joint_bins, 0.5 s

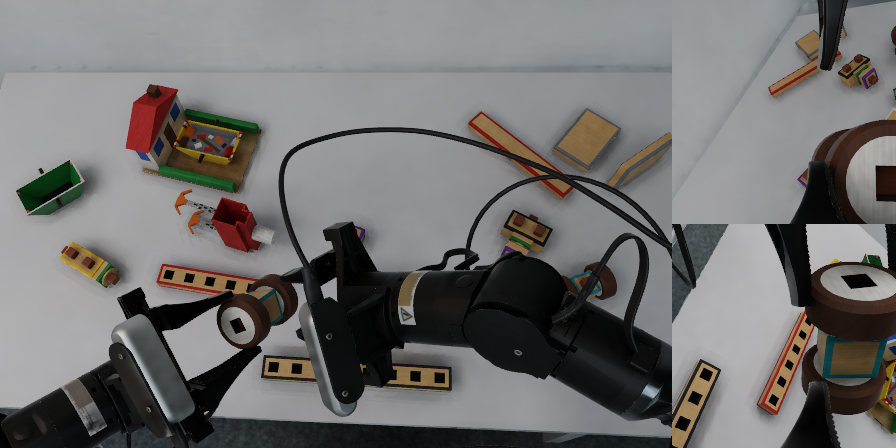R joints 58 77 -72 20 40 -72, 167 59 305, 21 76 -61, 78 24 57, 50. L joints -49 29 -33 -4 28 33, 147 125 294, 59 -73 -35, -79 -41 -46, 51. Camera 1 -6 849, 41 6 -91, 1 -100 -6

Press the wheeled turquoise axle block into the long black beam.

127 128 128 128 128 127 125 127 128 128 129 128 127 23
